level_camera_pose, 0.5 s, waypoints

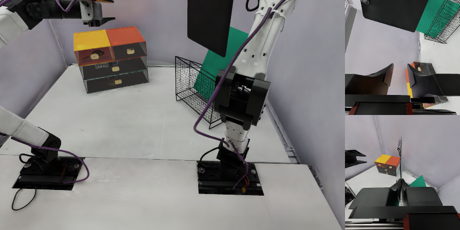R 162 99 691, -56 -3 83, 83 -7 55, 2. L -198 189 739, 89 14 43, 1 94 -33, 41. Camera 637, 0 65 76, 100 0 0
R540525423444497583583493555002 L451547435589514543501594467041

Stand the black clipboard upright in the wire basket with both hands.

R541528423445500584584500555000 L451546435589513543501595469042
